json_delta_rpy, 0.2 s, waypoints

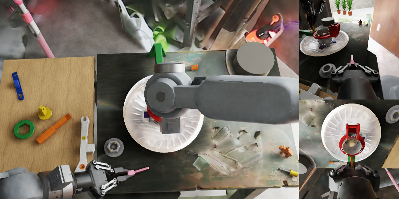R 552 64 98, 51 7 -86, -12 99 1, 8. L 328 134 8, 35 -74 -57, -92 -40 -4, 12. Camera 92 60 959, 43 4 -90, 8 -100 0

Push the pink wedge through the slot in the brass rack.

{"right": {"position": {"x": -0.7, "y": -0.3, "z": -0.6}, "rotation": {"roll": 0.0, "pitch": 0.2, "yaw": -0.1}, "grip": 0.00}, "left": {"position": {"x": 1.9, "y": 2.5, "z": 20.9}, "rotation": {"roll": 0.2, "pitch": -0.4, "yaw": -0.1}, "grip": 0.00}}
